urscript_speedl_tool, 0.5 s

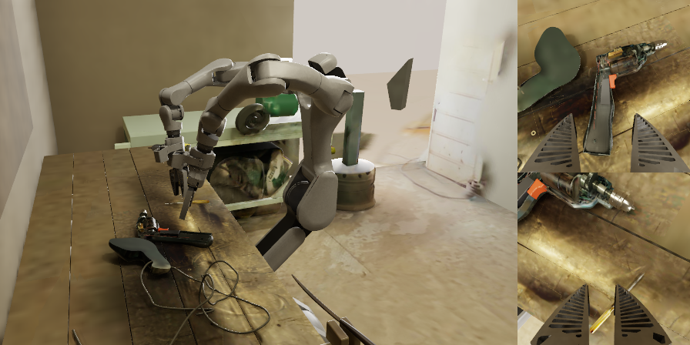R -330 752 1814, 8 99 -14, -73 15 67, 45. L -262 699 1529, -31 95 2, 5 0 100, 99. Base. Camera 829, 0 34 94, 100 0 0

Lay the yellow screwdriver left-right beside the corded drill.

speedl(in_tool([-0.148, -0.003, 0.005, -0.33, 0.12, 1.20]), a=5) # right
rq_move(160) # right
speedl(in_tool([-0.001, 0.001, 0.000, 0.00, 0.00, 0.00]), a=5) # left
rq_move(43) # left
set_base([0.000, 0.000, 0.000])
